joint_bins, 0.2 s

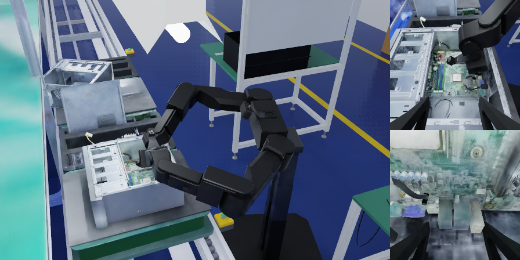R joints -97 1 110 -68 -120 -45 88, 577 21 55, -32 -10 -94, 30 -95 0, 64. L joints 105 -55 -92 74 107 -54 -51, 613 230 286, 27 -79 -56, -96 -29 -5, 59. Torso joints 100. Base. Camera 481 1360 1177, -3 -82 -56, -100 4 0

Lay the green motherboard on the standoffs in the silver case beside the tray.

113 131 122 122 128 124 126 164 128 128 128 128 128 128 128 153 128 128 128 128
